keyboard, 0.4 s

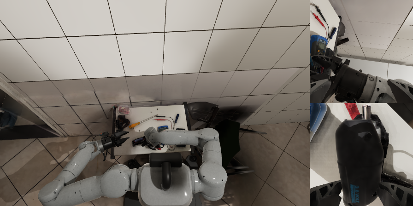R -51 1313 423, -13 96 23, -75 6 -66, 43. L -180 1156 392, 88 17 44, 11 -98 15, 69. Camera 1384, 0 88 48, 100 1 0

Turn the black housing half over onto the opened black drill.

R> a4 f18 s3 x43
